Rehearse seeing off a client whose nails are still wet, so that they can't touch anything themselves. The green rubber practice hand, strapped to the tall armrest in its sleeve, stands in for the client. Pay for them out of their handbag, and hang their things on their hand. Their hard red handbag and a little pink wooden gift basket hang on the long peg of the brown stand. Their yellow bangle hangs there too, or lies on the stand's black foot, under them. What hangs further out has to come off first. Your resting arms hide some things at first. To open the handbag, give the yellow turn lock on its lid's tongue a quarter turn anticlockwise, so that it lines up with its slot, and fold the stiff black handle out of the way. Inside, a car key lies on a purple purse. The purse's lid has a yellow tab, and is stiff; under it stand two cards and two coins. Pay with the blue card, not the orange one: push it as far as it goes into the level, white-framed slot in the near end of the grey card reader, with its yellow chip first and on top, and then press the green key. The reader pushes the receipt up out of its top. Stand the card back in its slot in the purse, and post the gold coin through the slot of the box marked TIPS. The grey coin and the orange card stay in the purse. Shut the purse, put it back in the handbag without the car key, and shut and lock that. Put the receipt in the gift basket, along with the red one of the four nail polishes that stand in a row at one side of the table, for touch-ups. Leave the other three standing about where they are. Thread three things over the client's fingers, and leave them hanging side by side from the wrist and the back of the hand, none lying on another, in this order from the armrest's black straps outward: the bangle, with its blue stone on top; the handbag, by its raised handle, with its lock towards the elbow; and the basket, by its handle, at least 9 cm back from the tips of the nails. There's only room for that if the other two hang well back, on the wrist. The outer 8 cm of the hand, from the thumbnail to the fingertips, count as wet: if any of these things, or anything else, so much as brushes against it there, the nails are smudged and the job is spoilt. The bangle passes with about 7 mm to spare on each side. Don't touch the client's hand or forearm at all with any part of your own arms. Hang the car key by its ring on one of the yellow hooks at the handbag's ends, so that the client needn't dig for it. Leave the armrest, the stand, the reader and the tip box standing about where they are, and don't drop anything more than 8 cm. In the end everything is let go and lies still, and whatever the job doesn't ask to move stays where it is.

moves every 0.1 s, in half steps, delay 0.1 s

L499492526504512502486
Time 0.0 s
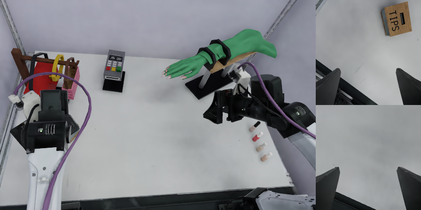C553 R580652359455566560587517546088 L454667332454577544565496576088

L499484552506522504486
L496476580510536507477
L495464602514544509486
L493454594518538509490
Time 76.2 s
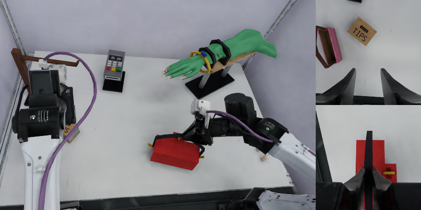C553 R555664339417554513514498599012 L462654345485571569598500521040

R513512473498488504490
R509510474496488502490
R505508474496490502490
R503508476496490502490
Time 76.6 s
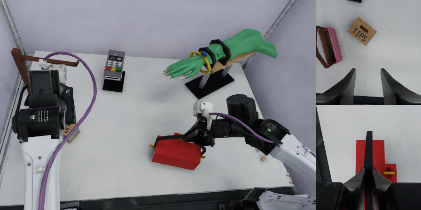C553 R556665338417554511512498599012 L462654345485571569598500521040

R503508478496492502490
R503506478496492504490
R503506480496494502490
R501504484
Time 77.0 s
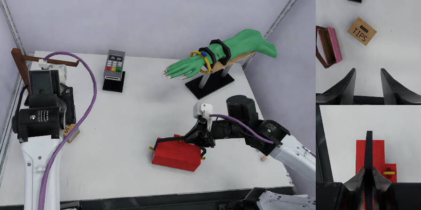C553 R557665337416554509510499600012 L462654345485571569598500521040

R500500492
hold
hold
hold
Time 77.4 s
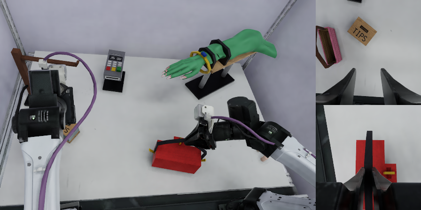C553 R557666335416553507509500600012 L462654345485571569598500521040

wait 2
R500506500
R498512498
R498516496502500498490
R496514496
R492508498508500500490
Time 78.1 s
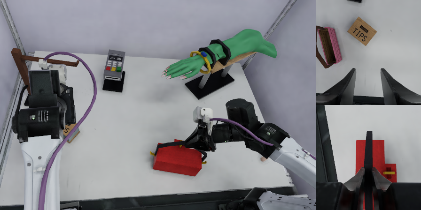C553 R558669334417555506508502600012 L462654345485571569598500521040

R492506500510502502490
R492502504510502502490
R494502506508504500490
R494502508506504498490
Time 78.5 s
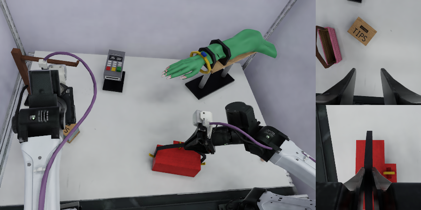C553 R557669333416554506507499600012 L462654345485571569598500521040

R494502508504504498490
R496502510
R496502510
R496500510
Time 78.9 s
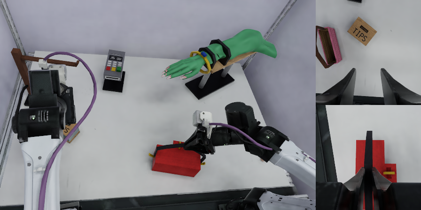C553 R557669333416554507507499600012 L462654345485571569598500521040

R496500508
R498500506
R498502506
R498502504
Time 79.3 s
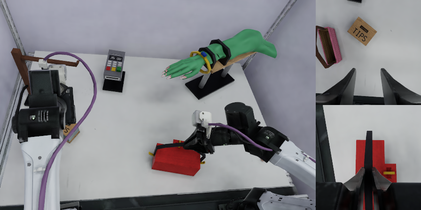C553 R557669334416554509508497600012 L462654345485571569598500521040

hold
hold
hold
hold
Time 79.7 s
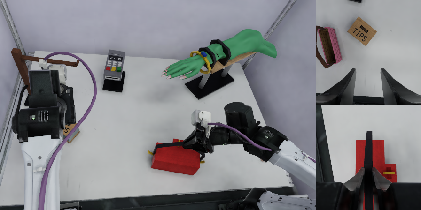C553 R556669334416554509509497600012 L462654345485571569598500521040

R502500498498500500514
R502500498500500500510
R502500498500500500509
hold
hold
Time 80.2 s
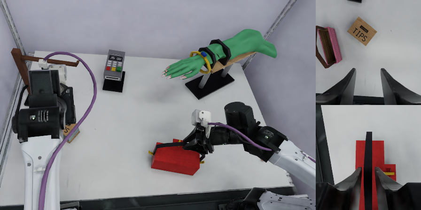C553 R556669335416554509509496600021 L462654345485571569598500521040

hold
R502504490508500500500
R499508484518500499500
R499510474530500501500
R498516468540500500500
R501518470548502498500
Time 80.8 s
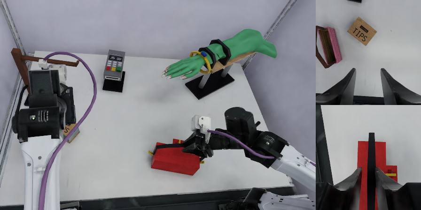C553 R556670330416553513507487599021 L462654345485571569598500521040

R501518472552506495500
R501520478554508495500
R501520484556510495500
R504522490556512495500
